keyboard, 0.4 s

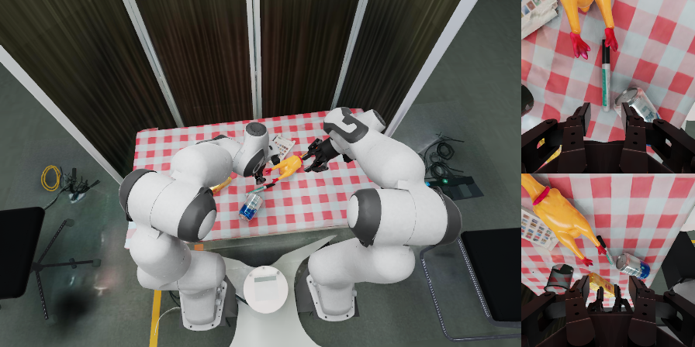R 163 1034 608, -63 77 -6, 9 0 -100, 46. L -39 1115 589, -3 100 -2, 40 0 -92, 36. Camera 1254, -2 88 48, 100 2 0

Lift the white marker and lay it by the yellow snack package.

R> a7 f10 w7 j3 L> d14 f26 w5 x1
